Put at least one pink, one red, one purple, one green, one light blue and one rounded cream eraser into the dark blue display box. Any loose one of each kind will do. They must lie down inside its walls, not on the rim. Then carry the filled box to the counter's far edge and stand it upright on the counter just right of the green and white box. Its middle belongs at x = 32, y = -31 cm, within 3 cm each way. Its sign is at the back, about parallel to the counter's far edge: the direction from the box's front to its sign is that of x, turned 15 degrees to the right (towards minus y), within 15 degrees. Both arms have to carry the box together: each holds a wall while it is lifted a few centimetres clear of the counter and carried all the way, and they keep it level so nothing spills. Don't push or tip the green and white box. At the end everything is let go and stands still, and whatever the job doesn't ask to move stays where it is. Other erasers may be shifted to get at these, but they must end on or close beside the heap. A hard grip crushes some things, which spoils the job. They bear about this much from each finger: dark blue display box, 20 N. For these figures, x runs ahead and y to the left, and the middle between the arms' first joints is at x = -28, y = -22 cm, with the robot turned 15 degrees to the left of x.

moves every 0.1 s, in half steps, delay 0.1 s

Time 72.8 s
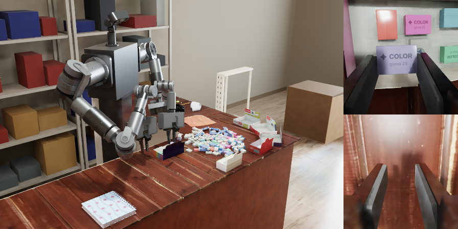C520 R466698660509599490423500436020e450667604 L499703695500596472424482437027e494678779

L503524508
L501526508
L500526506
L499522504
L501520502
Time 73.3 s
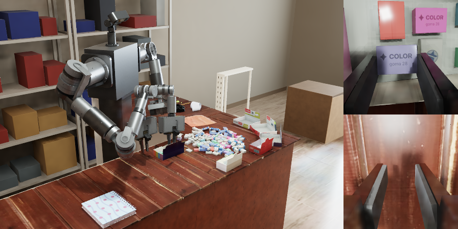C520 R466698660509599490423500436020e450667604 L500709696500596472424482437027e493680782

L500512500501502502514e485508499
L500504500501502502507e486506496
hold
hold
hold
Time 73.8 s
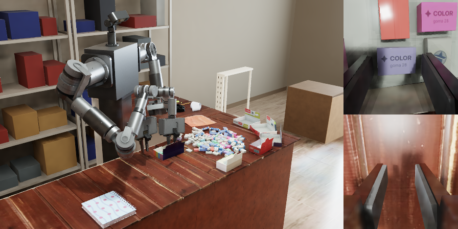C520 R466698660509599490423500436020e450667604 L500711696499596473424482438035e491681783

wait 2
L500488500
L500476500
L503464501495498498483
L508456504492498494483
L513462508483496489494
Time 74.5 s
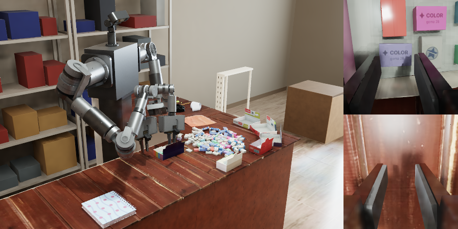C520 R466698660509599490423500436020e450667604 L500706697500596471424481438022e491681783

L519468510474494486500
L517476519474494486500
L518478521474494486500e459536559
L517478519473494484500e444538556
L514480516476492487500
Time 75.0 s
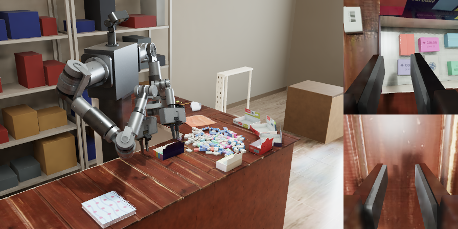C520 R466698660509599490423500436020e450667604 L506696700516585450425478438019e488686793

L506494511490496495500
L499502504e473508503
Le476506493
hold
hold
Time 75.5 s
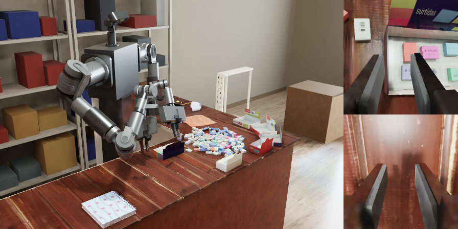C520 R466698660509599490423500436020e450667605 L507694701521580444425476438019e481690798

hold
R523500517e510498518
R571502557502502499500e531492553
R602506583e543486580
R582504569498502501500e536488572
R533500533e518494538
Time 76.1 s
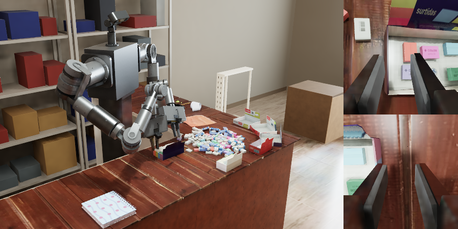C520 R481699670509599490422501438020e455666614 L507695701521580444425476438019e481690798

R506498511
hold
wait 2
R500508500 L501508502
R499514498500498500500 L501518502
R499518498 L501524502e458512508
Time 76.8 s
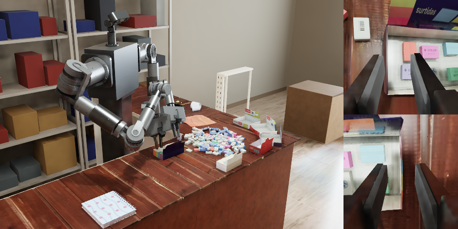C520 R483699673509599489422500437020e457665618 L507695701520580444425475438019e480690799

R499518498500498500500 L499524503499500498500e449514505
R497518499 L494524500
R499518496500498500500 L496526501
R499520498 L501524502
R497520499e482516504 L501524502500498500500e462508505
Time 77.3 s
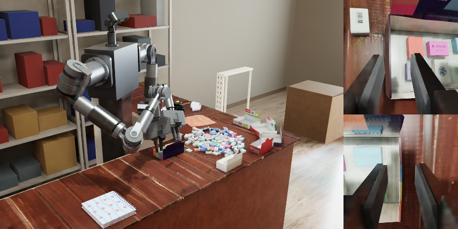C520 R483704673509599489423500436020e455667616 L507701701521579443425476438019e473693802

R497518499e483518506 L499524503e455508503
R496518501 L494524500
R498516501 L496522501
R498514501 L500520500
R500510500 L501516502e475504502
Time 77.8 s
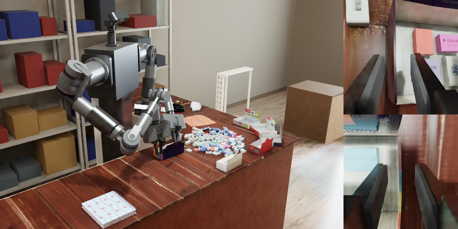C520 R483708673510599489424501436020e452670616 L507706701522579443426476438019e467694803

R499508498 L501512502e474502499
R499504498e491510505 L497506499
R498502501e492508507
R497502503501500502486 L500500500498500501488
R500500500500500500486 L500500500498500501488
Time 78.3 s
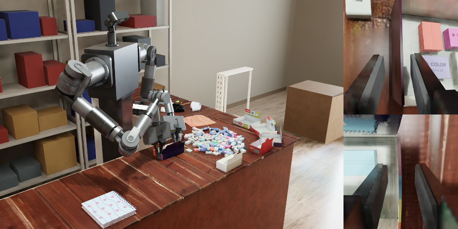C520 R483709673510599489424501436020e450671616 L507709702522580443425476438019e464694804

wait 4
L500500500500500500508
hold
R500498500 L500498500
R500494500 L500494500
R500486500 L500486500
R500478500 L500478500
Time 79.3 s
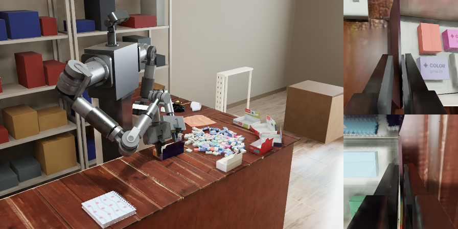C520 R483709673509599489423500436003e450671617 L507708701521579443425475438006e464694803

R504470494 L504468494
R507466491 L506464487e508492463
R511464483 L510462480e514490457
R514464478 L514462474
R512480485 L511476483
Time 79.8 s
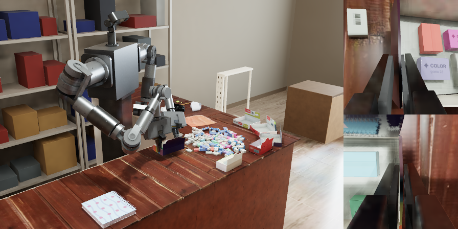C520 R484701671509599490423500436003e453668617 L508701699521579443425475438005e466693797

R504494494 L504490494
hold
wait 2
R504500494 L504500494
R507500489 L506500487
R510500481 L509500482
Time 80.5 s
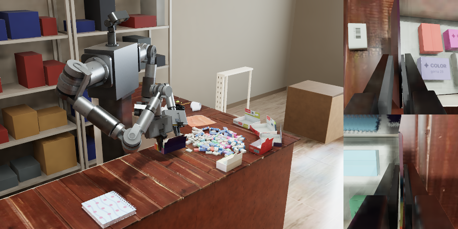C520 R486699669510599490423501436003e454667615 L509699697521579443425475438005e468692794

R512500479 L512498479e526492491
R513500476 L514498478e533492492
R513500476 L516498479
R512500474 L515498478
R514498474 L515498476
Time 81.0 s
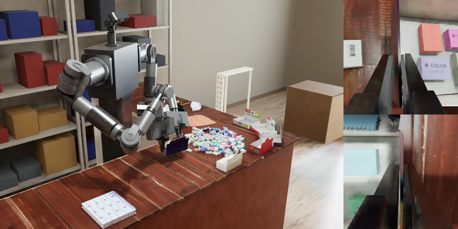C520 R488699664510599490424501435003e454666611 L512699692521579443425475438005e473690791

R514498474 L515500476
R511500477 L512500479e532490495
R511500477 L512498479e537488496
R513500476 L516498479
R516500473 L517498477
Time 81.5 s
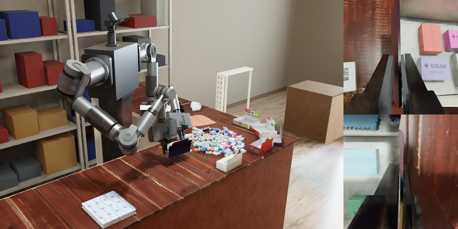C520 R491699658510599490424501435003e453665606 L515699686521579443426475438005e478688788

R513500476 L512500481
R511500477 L512498479e529488492
R513500476 L513498476e535486492
R514500474e493504492 L519498476
R511500477e492506496 L514500480
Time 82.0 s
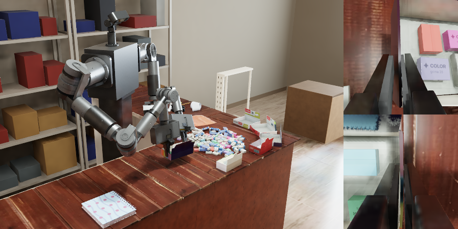C520 R495699652510599490424501435003e452663601 L519699680521579443426475438005e484685785

R510500480 L512498481
R511500477 L513498476
R514500474 L514498474e532482489
R511500477 L512498479e534484494
R511500477 L517498481
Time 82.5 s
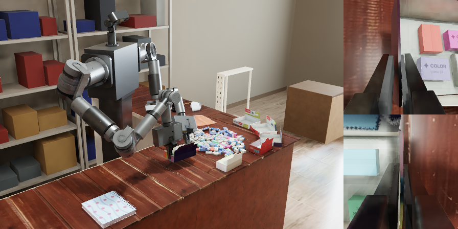C520 R498699646510599489424500435003e451663599 L522698674521579443426474438005e488682782

R513500476e492504496 L516500479
R514498474e493506498 L515500476
R510500481 L512498479
R510500480 L512498479e526482491
R512500474 L513498476e531480491
